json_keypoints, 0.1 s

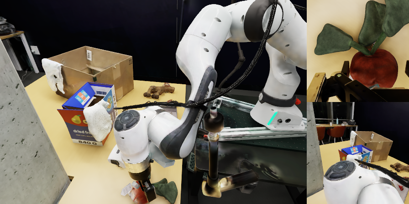R 506 426 59, -9 -5 -99, -63 78 2, 89. Camera 404 752 683, 17 -80 -57, -98 -21 0
{"arm": {"points": [517.3, 432.0, 178.2, 540.4, 383.7, 57.9, 471.8, 467.8, 59.9]}}

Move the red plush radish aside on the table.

{"arm": {"points": [523.0, 438.4, 160.8, 550.2, 391.4, 40.9, 480.9, 474.7, 41.5]}}
